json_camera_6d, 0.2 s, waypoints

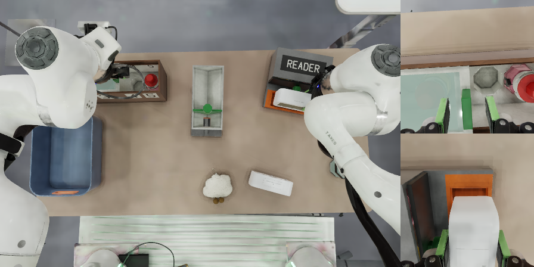R 356 -107 772, 1 8 100, -20 98 -8, 47. L -261 -179 715, 1 -13 99, 100 -3 -1, 40. Camera 845, -1 -8 -100
{"right": {"position": [0.356, -0.107, 0.772], "rotation": [0.980, 0.196, -0.030, -0.198, 0.977, -0.075], "gripper": 0.047}, "left": {"position": [-0.261, -0.179, 0.715], "rotation": [-0.030, -0.991, -0.129, 0.999, -0.029, -0.014], "gripper": 0.040}}

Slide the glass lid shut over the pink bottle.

{"right": {"position": [0.356, -0.108, 0.774], "rotation": [0.982, 0.188, -0.029, -0.190, 0.979, -0.076], "gripper": 0.008}, "left": {"position": [-0.262, -0.179, 0.715], "rotation": [-0.030, -0.991, -0.131, 0.999, -0.029, -0.014], "gripper": 0.041}}
